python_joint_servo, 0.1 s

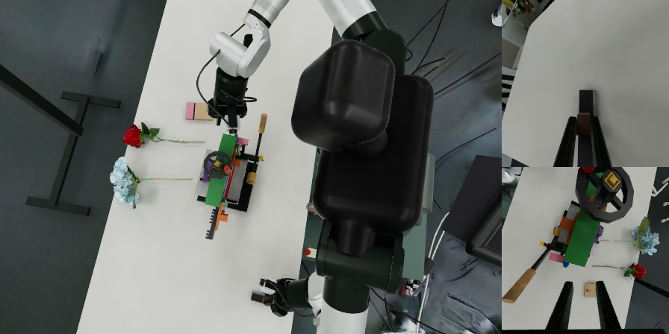R joints -94 -74 88 -113 85 -44 39, 353 -110 281, 8 41 -91, 93 30 22, 30. L joints -1 62 -75 -99 -51 71 -16, 91 405 44, 62 35 -70, -3 -88 -47, 18. Camera 198 234 1250, 5 -22 -97, -98 -22 0
right.servo_j([-1.648, -1.290, 1.527, -1.977, 1.488, -0.762, 0.682])
right.gripper.move(0.030)
left.servo_j([-0.016, 1.077, -1.315, -1.732, -0.898, 1.237, -0.287])
left.gripper.move(0.018)

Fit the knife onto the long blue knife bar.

right.gripper.move(0.032)
left.servo_j([0.009, 1.140, -1.314, -1.845, -0.894, 1.284, -0.258])
left.gripper.move(0.000)
